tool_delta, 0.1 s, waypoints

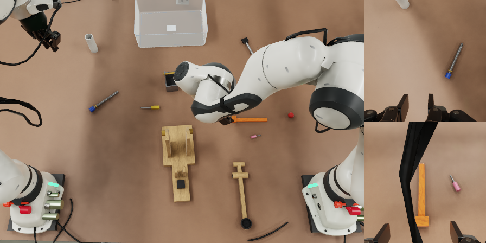R 183 1075 540, 58 82 0, 1 0 -100, 81. L -458 822 667, 1 100 0, 91 -1 -42, 30. Camera 1154, -1 91 42, 100 1 0

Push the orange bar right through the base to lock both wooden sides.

R493500522499499500460 L500499500500501500499
